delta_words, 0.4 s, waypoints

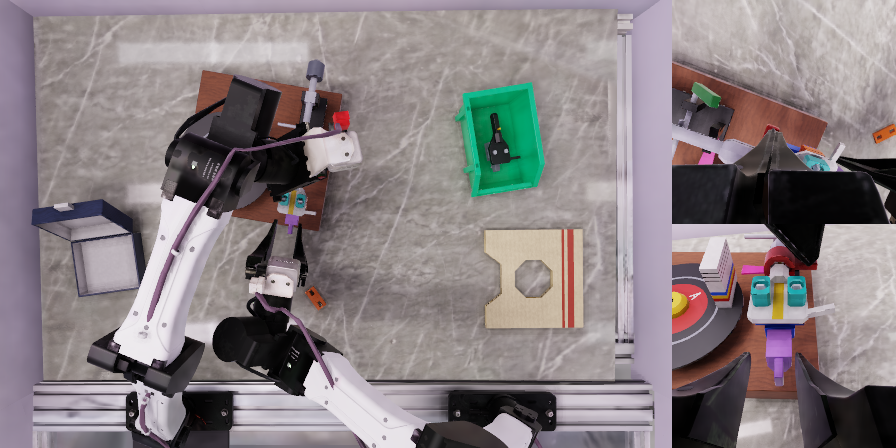R -86 732 -10, 15 13 98, 99 3 -15, 37. L -42 693 75, 65 76 2, 20 -14 -97, 0. Camera 856, -1 100 0, 100 1 0

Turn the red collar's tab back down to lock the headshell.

R right 39 up 16 near 52 tipnear 4 ccw 8 tipright 3 open 1 L left 13 up 28 near 5 tipaway 1 tipright 2
